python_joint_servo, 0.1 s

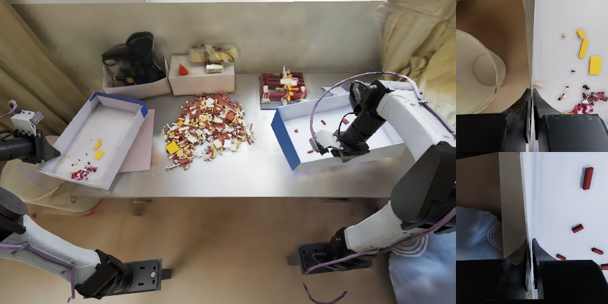R joints -13 98 79 -81 -7 -108, 264 -383 119, -15 16 -98, 99 9 -14, 4. L joints 42 116 92 -43 36 50, 389 552 98, 62 -23 -75, -30 -95 4, 4. Camera -1 2 719, 48 -4 -88, -9 -100 -1
right.servo_j([-0.227, 1.710, 1.379, -1.421, -0.119, -1.881])
right.gripper.move(0.004)
left.servo_j([0.726, 2.024, 1.604, -0.751, 0.627, 0.880])
left.gripper.move(0.004)

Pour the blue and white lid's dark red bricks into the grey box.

right.servo_j([-0.120, 1.679, 1.394, -1.464, -0.224, -1.620])
right.gripper.move(0.000)
left.servo_j([0.718, 1.997, 1.605, -0.768, 0.668, 0.883])
left.gripper.move(0.000)
